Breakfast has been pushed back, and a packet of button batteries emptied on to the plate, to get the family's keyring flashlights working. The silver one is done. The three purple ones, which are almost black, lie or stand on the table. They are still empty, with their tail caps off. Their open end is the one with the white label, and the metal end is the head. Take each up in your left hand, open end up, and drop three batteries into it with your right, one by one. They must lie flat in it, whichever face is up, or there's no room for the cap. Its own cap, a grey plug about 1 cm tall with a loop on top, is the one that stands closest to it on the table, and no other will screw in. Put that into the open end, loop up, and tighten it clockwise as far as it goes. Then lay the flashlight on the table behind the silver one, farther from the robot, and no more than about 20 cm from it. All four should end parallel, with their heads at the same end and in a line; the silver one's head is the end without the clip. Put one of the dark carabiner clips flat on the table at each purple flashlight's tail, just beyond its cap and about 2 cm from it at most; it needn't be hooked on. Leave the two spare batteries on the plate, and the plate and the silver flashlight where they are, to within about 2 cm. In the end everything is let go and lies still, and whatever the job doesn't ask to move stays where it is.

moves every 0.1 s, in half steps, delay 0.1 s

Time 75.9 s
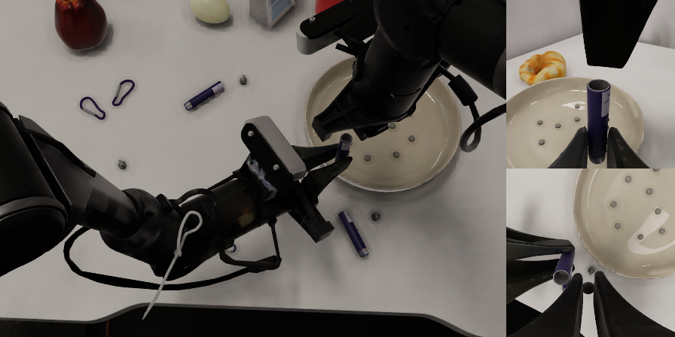C566 R528642329494599508585501552007 L524655328582524552554500416011

R495488484
R495490482
R495490486
R500486492
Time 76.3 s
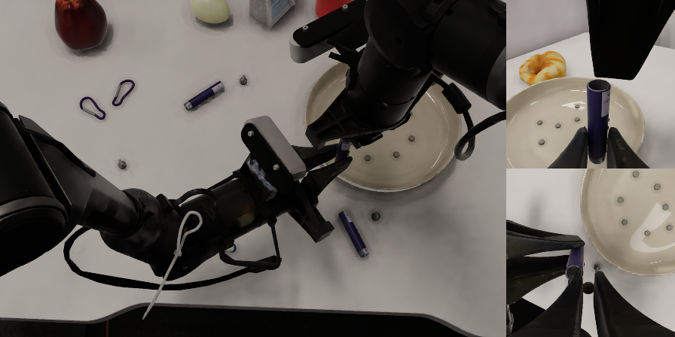C566 R527643327494600508585501552007 L524655328582524552554500416011

R502484496
R502484498
R502484498
R502484498
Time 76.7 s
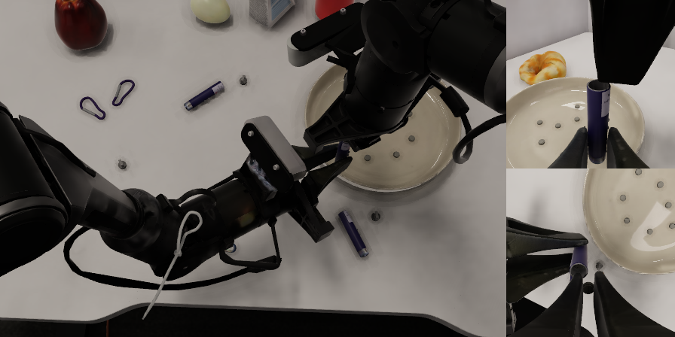C566 R527643327495600508586501552007 L524655328582524552554500416011

R502488498
R502492498
hold
hold
